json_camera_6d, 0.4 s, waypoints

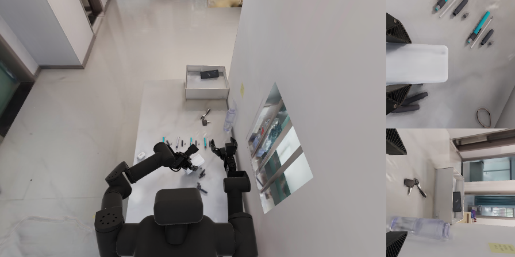R 178 53 1289, -13 -67 73, 99 -11 8, 108. L 2 232 1369, 40 24 88, 61 65 -46, 63. Camera 1313, 1 -56 -83
{"right": {"position": [0.178, 0.053, 1.289], "rotation": [-0.022, -0.739, -0.674, 0.991, -0.106, 0.083], "gripper": 0.108}, "left": {"position": [0.002, 0.232, 1.369], "rotation": [0.684, -0.720, -0.116, 0.608, 0.650, -0.456], "gripper": 0.063}}

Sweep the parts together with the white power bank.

{"right": {"position": [0.178, 0.053, 1.289], "rotation": [-0.022, -0.739, -0.674, 0.991, -0.106, 0.083], "gripper": 0.108}, "left": {"position": [0.009, 0.199, 1.393], "rotation": [0.814, -0.526, -0.245, 0.346, 0.778, -0.524], "gripper": 0.052}}
